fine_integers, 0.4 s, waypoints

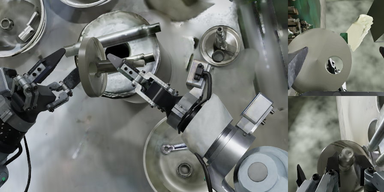R 410 -27 320, 60 80 -5, -3 -4 -100, 21. L 412 20 357, 69 -73 4, -4 2 100, 101. Camera 300 -194 880, 9 21 -97, 2 -98 -21
40989,-2740,31968,-15580,5264,-4930,2082,41205,2018,35730,14583,5650,6144,10140

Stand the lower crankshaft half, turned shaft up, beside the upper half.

41665,-4217,31947,-15708,5348,-5199,0,41046,2591,35130,14711,5688,6112,10140
